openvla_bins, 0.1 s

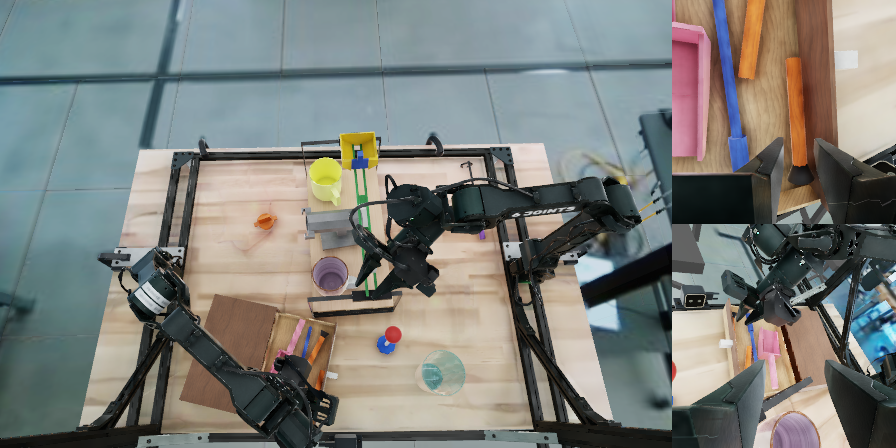R 61 118 762, -64 73 24, -76 -57 -30, 38. L -63 383 900, 31 30 90, 92 16 -37, 20. Camera 1036, -2 -40 -92

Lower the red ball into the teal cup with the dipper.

135 114 143 143 132 133 119 128 128 128 128 128 128 63
